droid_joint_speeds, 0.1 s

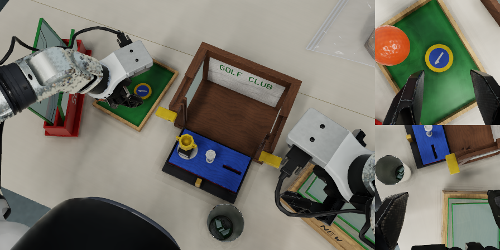R joints -106 -77 68 -10 49 60 67, 278 -120 192, 10 41 -91, 97 -22 0, 83. L joints -78 76 -72 4 -77 49 -12, 331 204 46, 40 -25 -88, -55 -84 -1, 47. Camera 99 -34 681, 32 17 -93, 46 -89 0

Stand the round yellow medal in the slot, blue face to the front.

[0.00, 0.00, 0.00, 0.00, 0.00, 0.00, 0.00, 0.00, 0.02, -0.02, 0.02, 0.03, -0.05, 0.00, 0.09, 0.42]
